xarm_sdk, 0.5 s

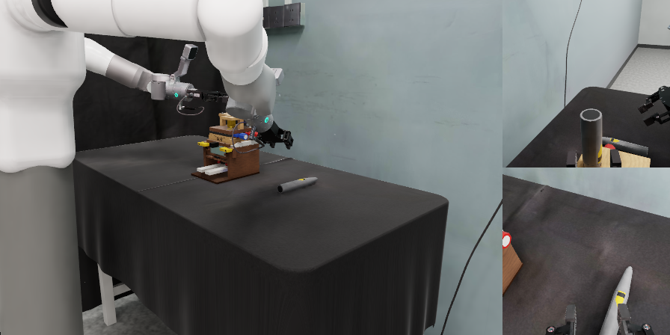R 536 -183 135, 76 35 -55, 42 -91 0, 38. L 554 77 231, 43 -90 -10, -90 -43 1, 31. Camera -209 -975 360, 61 75 -26, 77 -63 -1
right.set_servo_cartesian([535.7, -183.5, 134.7, 179.6, -56.9, 25.1])
right.set_gripper_position(463)
left.set_servo_cartesian([554.0, 77.0, 231.4, 176.3, -84.0, -60.8])
left.set_gripper_position(382)

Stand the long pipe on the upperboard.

right.set_servo_cartesian([528.7, -196.0, 63.4, 180.2, -54.2, 1.7])
right.set_gripper_position(453)
left.set_servo_cartesian([501.9, 180.4, 202.5, 162.6, -84.3, -42.6])
left.set_gripper_position(386)
